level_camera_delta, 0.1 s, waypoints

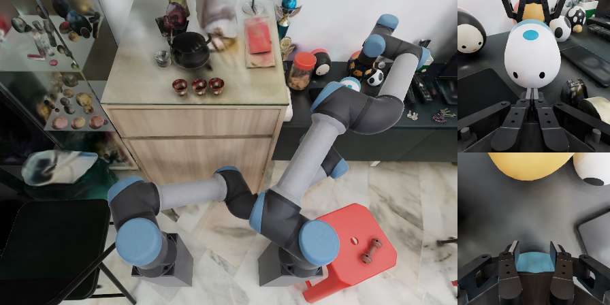R 634 897 952, -4 100 -6, 84 0 -54, 41. L 535 915 799, 48 48 74, 84 0 -54, 1. Camera 1104, 2 86 51, 100 -2 0

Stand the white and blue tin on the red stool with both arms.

R496497500496498493489 L504499505496493493499
